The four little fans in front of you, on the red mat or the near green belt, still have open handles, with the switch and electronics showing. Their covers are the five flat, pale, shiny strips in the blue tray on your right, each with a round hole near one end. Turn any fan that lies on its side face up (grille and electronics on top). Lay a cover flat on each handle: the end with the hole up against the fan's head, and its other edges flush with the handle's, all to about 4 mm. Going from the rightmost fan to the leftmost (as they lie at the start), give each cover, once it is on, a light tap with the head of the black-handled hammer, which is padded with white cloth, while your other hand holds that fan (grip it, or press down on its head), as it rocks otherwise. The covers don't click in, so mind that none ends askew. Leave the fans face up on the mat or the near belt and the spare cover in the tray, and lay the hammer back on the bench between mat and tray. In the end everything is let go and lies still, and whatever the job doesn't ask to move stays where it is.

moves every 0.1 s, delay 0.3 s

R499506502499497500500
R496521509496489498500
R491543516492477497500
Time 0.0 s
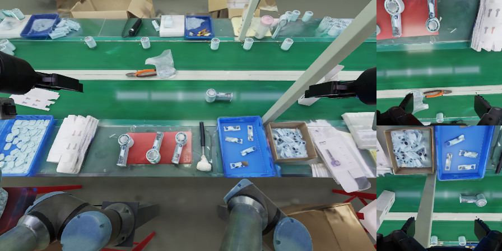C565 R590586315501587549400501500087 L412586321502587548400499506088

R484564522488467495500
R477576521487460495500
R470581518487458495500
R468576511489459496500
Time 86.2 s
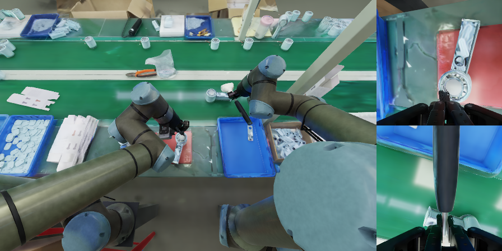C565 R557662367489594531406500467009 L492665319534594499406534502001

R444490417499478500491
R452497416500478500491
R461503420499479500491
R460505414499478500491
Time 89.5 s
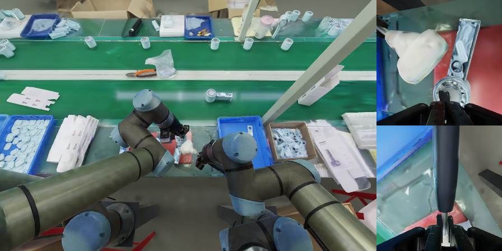C565 R509663289475595516444499417009 L492671317534594499406534502001

R492501499
R492500499 L500501500
R493500499
R494500499
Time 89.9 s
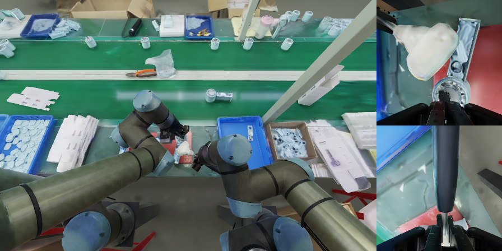C565 R507664289474595516446499416009 L492672317534594499406534502001

R496500500501499500491
R495500500 L500501500
R496500500
R496500499
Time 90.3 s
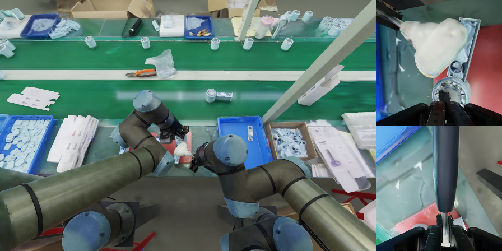C565 R504664288474595516446499416009 L492672317534594499406534502001

R496499501 L500501500
R496500501
R496500501
R497500501
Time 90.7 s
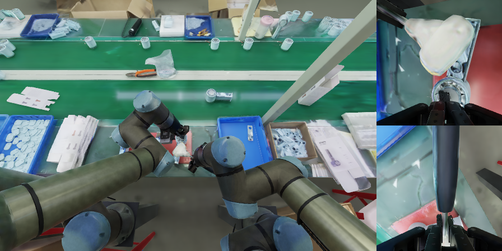C565 R503664287474595516447500415009 L492672317534594499406534502001

R497499501500499500491
R497499501 L500501500
R497499501
R497500500
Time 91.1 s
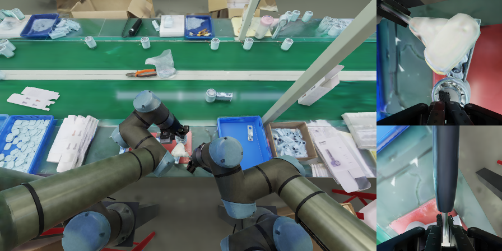C565 R502665287474595516447500415009 L492672317534594499406534502001

R497499501
R497499501 L500501499
R497499501
R497499501
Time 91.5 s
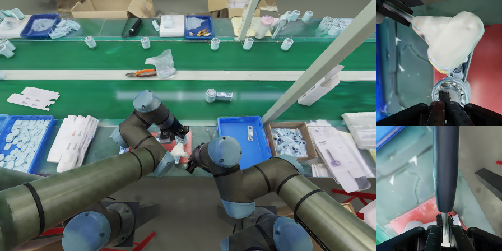C565 R501665287474595515448499415009 L492672317534594499406534502001

R497499501 L500502499
R498499501 L500501500
L500501500
hold
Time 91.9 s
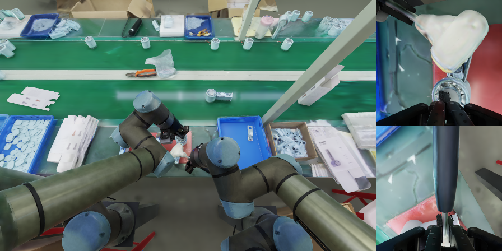C565 R500665287474595515448499415009 L492673317534594499406534502001

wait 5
R500504500
R500507500
R500512500
R500514499
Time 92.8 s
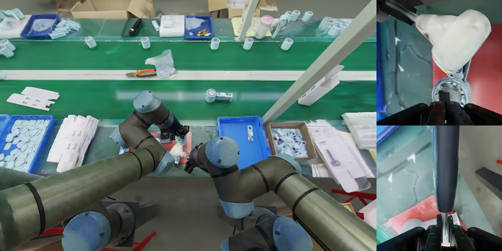C565 R499664287474595516448500415009 L492673317534594499406534502001

R501516498
R501515498
R502511498
R501506499
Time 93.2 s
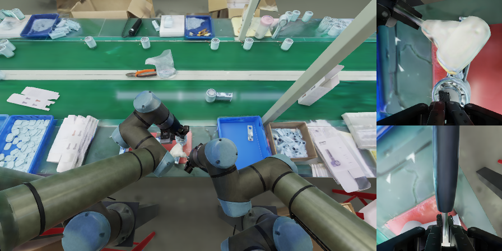C565 R499669287474595516448500415009 L492673317534594499406534502001

R501503498
R500493498
R500484499
R500475500
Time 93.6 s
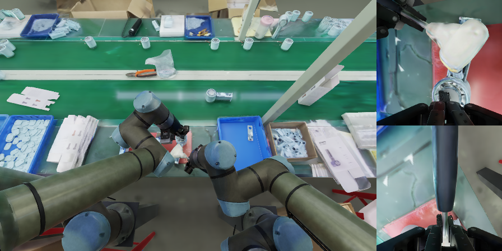C565 R500671287474595516447500415009 L492673317534594499406534502001

R500474500
R500483500
R500493500
hold
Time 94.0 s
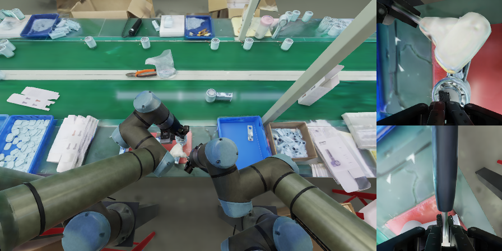C565 R500664287474595516448500415009 L492673317534594499406534502001

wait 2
L492491495
L484480490
L477472486
L477471486
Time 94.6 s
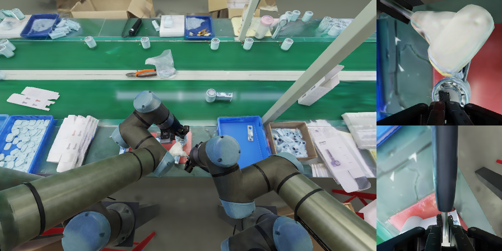C565 R499662287474595516448500415009 L490671316534594499406534502001

L485482491
L494491496
hold
hold
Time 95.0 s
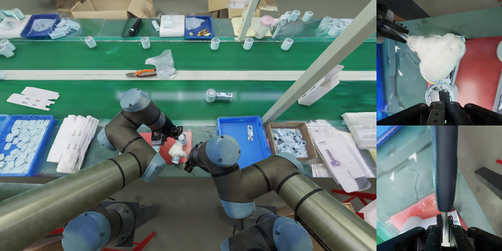C565 R499662287474595516448500415009 L483663312534594499406534502001

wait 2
L482500493500500497500
L444502473499500490500
L415505452499500484500
L425505451500500484500
L463502472501500491500
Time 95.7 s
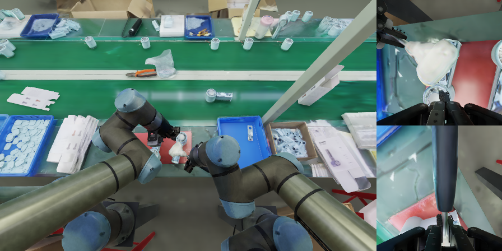C565 R499662287474595516448500415009 L472664306540592498408540501001

L491500492501500497500
hold
hold
hold
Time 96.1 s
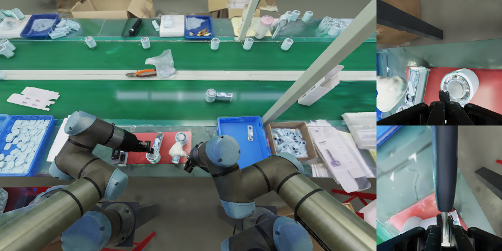C565 R499662287474595516448500415009 L458665296550587498413550502001

hold
R496500503500498500491 L499502499
R491501507 L499504498
R487500511500497500491 L499505497
R486500512500497500491 L499506497
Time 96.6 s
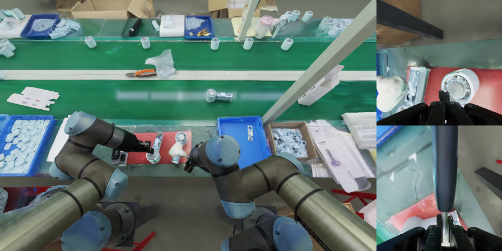C565 R499663287474595515448500415009 L458665296550587499413550502001

R487500512500497500491 L499506497
R487500511500497500491 L499507497
R487500511500497500491 L500506497
R486499511500497499491 L500506498
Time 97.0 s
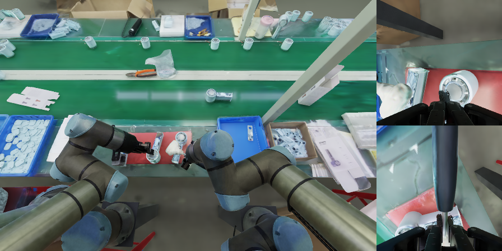C565 R495663291474595514451499413009 L458667295550587499413550502001

R487500511500497499491 L500505498
R487499511 L499505499
R488500511500497500491 L499504499
R486499512 L499504499
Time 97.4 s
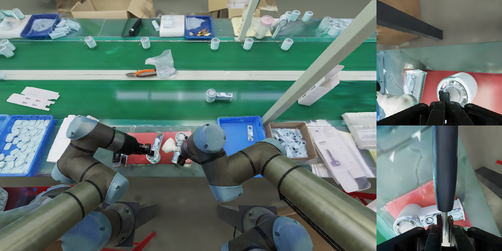C565 R490663294474596513454499411009 L458669294550587499413550502001

R487500511500497500491 L500503499
R488500510500498500491 L500503499
R490500509500497500491 L500503500
R491500508 L499503500
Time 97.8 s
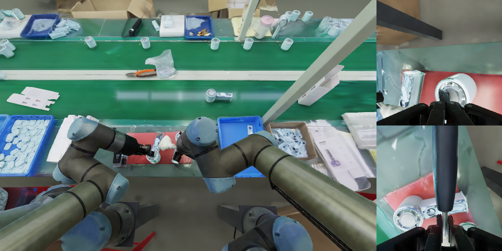C565 R486664298474596512457499410009 L458670294550587499413550502001

R491499507 L499503500
R492499507501499500491 L499503500
R492499507501498500491 L500503500
R493500506 L500502500
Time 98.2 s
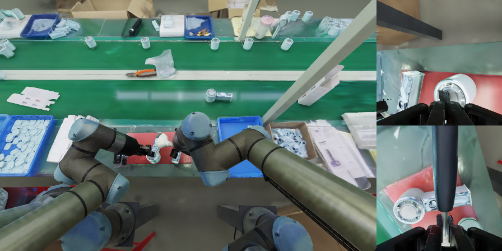C565 R483664301474596511459499409009 L457671294550587499413550502001

R494499505
R494499505500499500491 L500501499
R495499505 L500502499
R495500504
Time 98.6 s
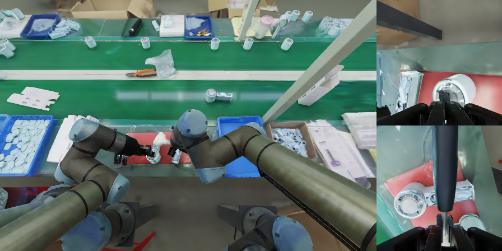C565 R481665302474596511461500408009 L457671294550587499413550502001

R496499503
R496498504500499500491
R496499503 L500501500
R497499503
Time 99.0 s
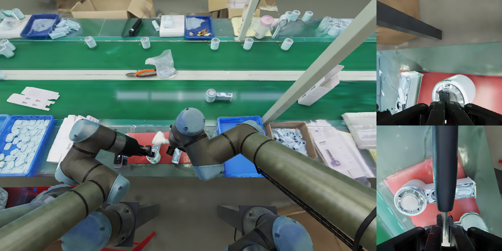C565 R479665304474596510461500408009 L457672294550587499413550502001

R496499502
R497498503 L500501500
R497500503500499500491
R497499503
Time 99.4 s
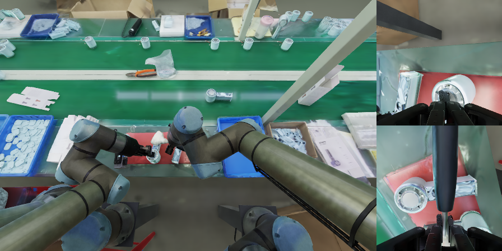C565 R478665304474596510462499407009 L457672294550587499413550502001

R497499503
R497499502
R497499503 L500501500
R497499503
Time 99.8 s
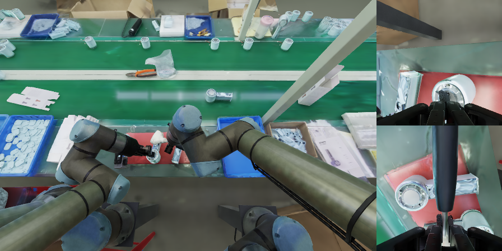C565 R477665305474596510463499407009 L458672294550587499413550502001

R497499503500499500491 L500501500
R497499502 L499502500
R497499502
R498499502
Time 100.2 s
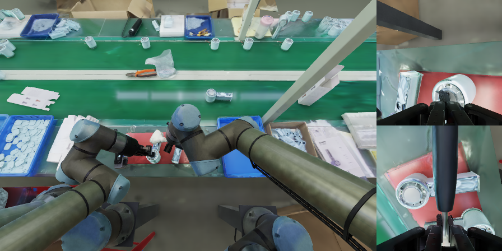C565 R477665306474596510463499407009 L458672294550587499414550502001

hold
hold
R499498501
hold
